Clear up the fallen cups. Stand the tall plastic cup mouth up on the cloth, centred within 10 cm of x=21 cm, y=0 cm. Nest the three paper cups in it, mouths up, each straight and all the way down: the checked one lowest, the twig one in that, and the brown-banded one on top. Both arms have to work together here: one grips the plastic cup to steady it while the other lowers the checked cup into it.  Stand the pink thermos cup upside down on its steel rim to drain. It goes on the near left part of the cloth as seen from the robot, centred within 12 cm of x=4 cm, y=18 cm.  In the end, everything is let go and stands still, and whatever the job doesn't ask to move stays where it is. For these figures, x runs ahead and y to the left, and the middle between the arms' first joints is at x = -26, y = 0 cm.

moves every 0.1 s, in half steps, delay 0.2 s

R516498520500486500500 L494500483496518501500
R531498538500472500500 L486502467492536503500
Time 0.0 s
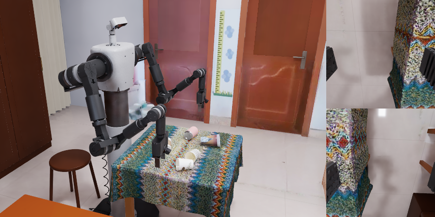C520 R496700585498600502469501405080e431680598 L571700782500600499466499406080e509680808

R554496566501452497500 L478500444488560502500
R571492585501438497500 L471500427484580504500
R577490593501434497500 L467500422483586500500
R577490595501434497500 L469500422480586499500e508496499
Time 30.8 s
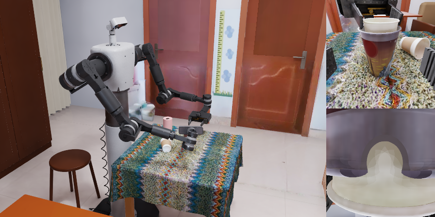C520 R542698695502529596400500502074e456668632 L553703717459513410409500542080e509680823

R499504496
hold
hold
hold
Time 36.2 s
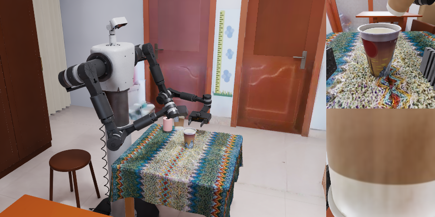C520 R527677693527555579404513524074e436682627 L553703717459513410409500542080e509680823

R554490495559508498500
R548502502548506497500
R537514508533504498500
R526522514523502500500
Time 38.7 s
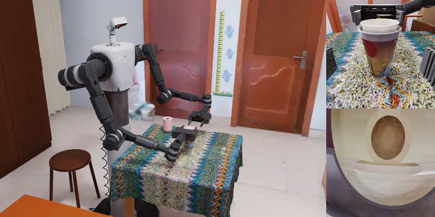C520 R544697694536501593407501536080e433684637 L553703717459513410409500542080e509680823

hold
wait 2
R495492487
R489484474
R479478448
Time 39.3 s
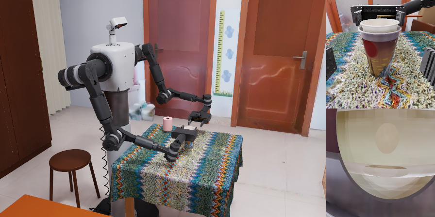C520 R543697694537500593407500537080e432684635 L553703717459513410409500542080e509680823

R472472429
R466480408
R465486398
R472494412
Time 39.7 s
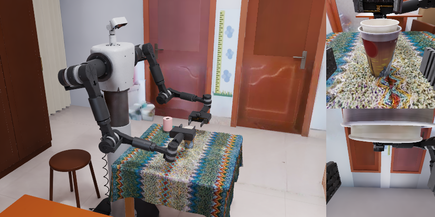C520 R539691682536500593407501536080e428686629 L553703717459513410409500542080e509680823

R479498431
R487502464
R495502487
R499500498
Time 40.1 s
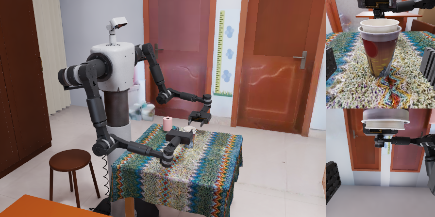C520 R534690668536500593407501536080e424688620 L553703717459513410409500542080e509680823

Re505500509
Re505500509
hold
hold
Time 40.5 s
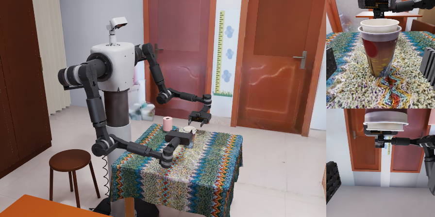C520 R533690665537501593407501537080e424688620 L553703717459513410409500542080e509680823

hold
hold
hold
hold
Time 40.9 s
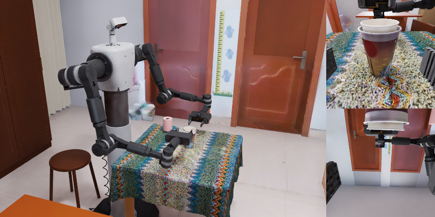C520 R533690665537501593407501537080e424688620 L553703717459513410409500542080e509680823

hold
hold
hold
hold
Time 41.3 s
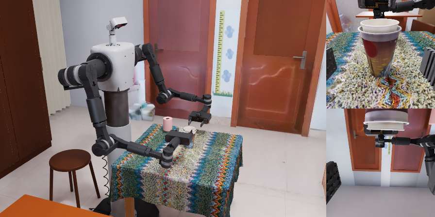C520 R533690665537501593407501537080e424688620 L553703717459513410409500542080e509680823

hold
hold
hold
hold
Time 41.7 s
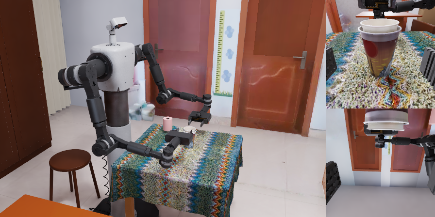C520 R533690665537501593407501537080e424688620 L553703717459513410409500542080e509680823

done
